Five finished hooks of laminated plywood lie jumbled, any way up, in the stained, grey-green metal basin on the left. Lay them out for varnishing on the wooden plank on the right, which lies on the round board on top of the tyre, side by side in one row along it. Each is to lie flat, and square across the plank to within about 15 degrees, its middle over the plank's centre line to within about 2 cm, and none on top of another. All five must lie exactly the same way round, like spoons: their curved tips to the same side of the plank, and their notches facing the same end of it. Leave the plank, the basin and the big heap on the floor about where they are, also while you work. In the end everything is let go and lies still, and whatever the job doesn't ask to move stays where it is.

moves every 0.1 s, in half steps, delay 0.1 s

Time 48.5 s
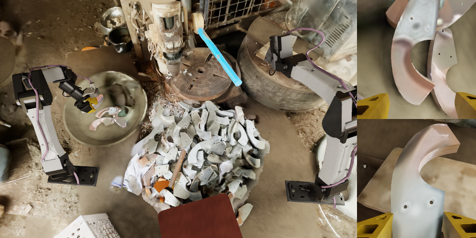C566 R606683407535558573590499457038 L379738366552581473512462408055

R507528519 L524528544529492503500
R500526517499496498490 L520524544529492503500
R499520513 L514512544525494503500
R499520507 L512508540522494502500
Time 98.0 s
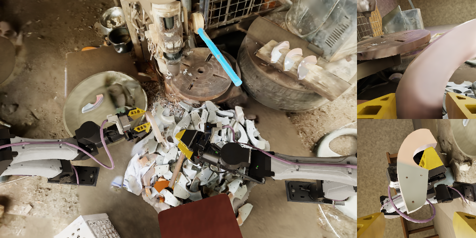C566 R493650295411516544508598481057 L467661319591493541542514410039

R492456497500502515500 L500452504508496484490
R493456499500502517500 L499454503508496484490
R492456497500502517500 L499456503507498484490
R492456497500502515500 L499456503507498484490
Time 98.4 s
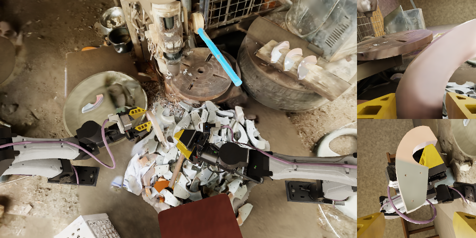C566 R492650295412516544508598481057 L468660320590492542543515411039

R494460496500500515500 L499460503507498486490
R496474495500500511500 L498470501504498490490
R498490494 L498482501504500494490
R498498494 L497494499
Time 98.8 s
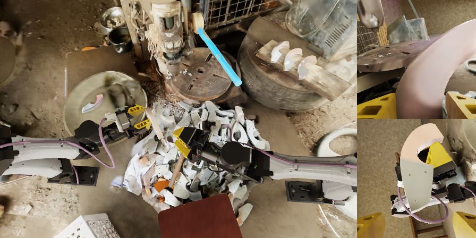C566 R491644295411510545501598481057 L468656320589486543545515412039

R499504498
R500504500
R500504500
R500504500
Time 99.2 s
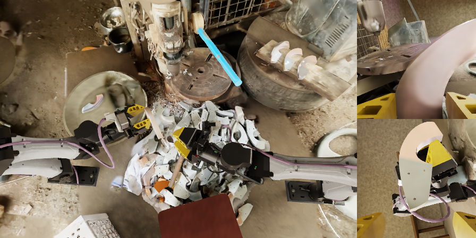C566 R491644295411509545500598481057 L468655320589484543545515412039

hold
R500504500
R500504500
R500504500
hold
L501504497
R500504500 L502504499
R500504500 L500504500
L500504500
L500504500
L500504500
R488500507503502501521 L500504500
R473498513503504503521
R457498522504506505511
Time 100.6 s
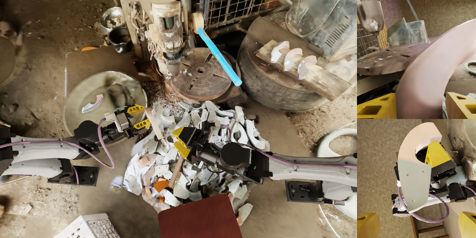C566 R490645295411510545501598481071 L468655320589485542544515412039

R452490526506506509500
R459484527506506510500
R475480523506506510500
R482478520506504509500
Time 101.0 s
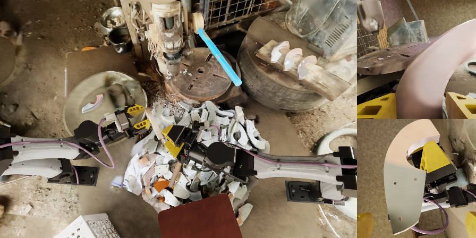C566 R482648297412509546500598481077 L468655320589485542544515412039

R484478519505504507500
R483480522504502505500
R484486524
R487492522
